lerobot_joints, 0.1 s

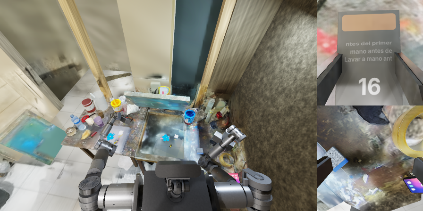R joints 137 -106 -55 -113 -55 134 -19, 376 -428 162, 0 -3 -100, -68 -73 2, 80. L joints -141 -77 125 -36 -51 51 32, 773 425 24, 44 -29 -85, -55 -84 -1, 46. Camera -93 53 1243, 66 2 -75, -1 -100 -3
{"right_j1.pos": 136.9, "right_j2.pos": -105.5, "right_j3.pos": -54.5, "right_j4.pos": -113.2, "right_j5.pos": -55.0, "right_j6.pos": 133.6, "right_j7.pos": -18.8, "right_grip.pos": 100, "left_j1.pos": -140.7, "left_j2.pos": -77.5, "left_j3.pos": 124.7, "left_j4.pos": -35.5, "left_j5.pos": -50.5, "left_j6.pos": 51.2, "left_j7.pos": 31.8, "left_grip.pos": 57}

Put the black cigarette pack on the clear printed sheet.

{"right_j1.pos": 136.9, "right_j2.pos": -105.5, "right_j3.pos": -54.5, "right_j4.pos": -113.2, "right_j5.pos": -55.0, "right_j6.pos": 133.6, "right_j7.pos": -18.8, "right_grip.pos": 100, "left_j1.pos": -140.3, "left_j2.pos": -75.9, "left_j3.pos": 125.0, "left_j4.pos": -40.4, "left_j5.pos": -49.8, "left_j6.pos": 54.0, "left_j7.pos": 28.8, "left_grip.pos": 53}
